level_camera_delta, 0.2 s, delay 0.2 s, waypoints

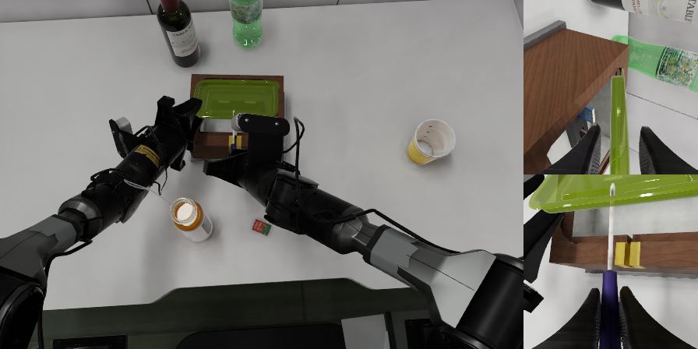R -44 733 227, -39 77 50, 91 41 6, 12. L -117 735 311, 43 43 79, 0 -88 47, 25. Camera 862, 0 97 26, 100 0 0

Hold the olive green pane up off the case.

R500499500500500500488 L501499503501500500499
